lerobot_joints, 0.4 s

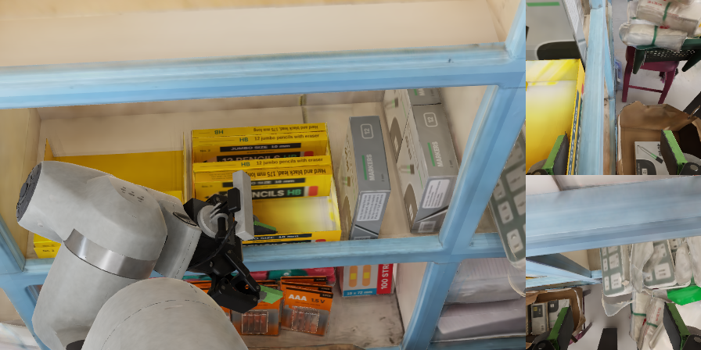R joints -3 -63 -8 -159 -4 125 -7, 351 -365 307, 50 0 -87, 1 -100 1, 88. L joints 56 -50 -89 -156 -120 99 131, 352 -34 34, 10 -78 -62, -99 -12 -2, 87. Camera -130 -36 941, 57 2 -82, 4 -100 0
{"right_j1.pos": -2.9, "right_j2.pos": -63.2, "right_j3.pos": -8.2, "right_j4.pos": -159.4, "right_j5.pos": -4.3, "right_j6.pos": 125.5, "right_j7.pos": -6.6, "right_grip.pos": 100, "left_j1.pos": 55.7, "left_j2.pos": -50.1, "left_j3.pos": -89.3, "left_j4.pos": -156.1, "left_j5.pos": -119.6, "left_j6.pos": 99.2, "left_j7.pos": 130.7, "left_grip.pos": 100}

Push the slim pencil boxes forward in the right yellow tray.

{"right_j1.pos": -2.9, "right_j2.pos": -63.2, "right_j3.pos": -8.2, "right_j4.pos": -159.4, "right_j5.pos": -4.3, "right_j6.pos": 125.5, "right_j7.pos": -6.6, "right_grip.pos": 100, "left_j1.pos": 63.0, "left_j2.pos": -48.4, "left_j3.pos": -87.3, "left_j4.pos": -149.8, "left_j5.pos": -115.1, "left_j6.pos": 96.4, "left_j7.pos": 131.5, "left_grip.pos": 100}
